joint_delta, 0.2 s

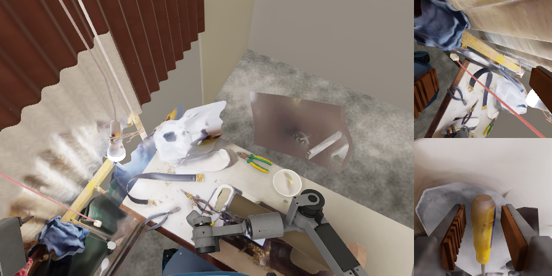R joints -16 109 -76 -109 -91 142, 245 0 32, 4 0 -100, 73 68 3, 26. L joints 109 8 116 -105 -125 64, 219 493 362, 55 -3 -84, 84 6 55, 68. Camera 70 -23 1198, 45 0 -89, -4 -100 -2

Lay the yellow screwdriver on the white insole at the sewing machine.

R500500500500500500506
